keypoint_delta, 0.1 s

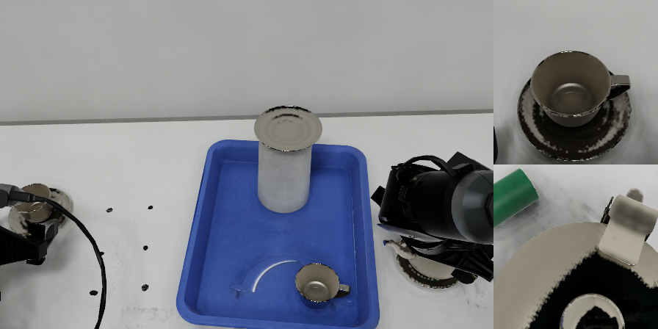R 238 556 380, 43 82 38, 67 0 -75, 82. L -341 571 428, 15 57 81, 98 0 -18, 99. Camera 620, -2 73 68, 100 3 0

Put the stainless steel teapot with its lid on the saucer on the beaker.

R500469501509497492487501517 L500500500504500499496500501
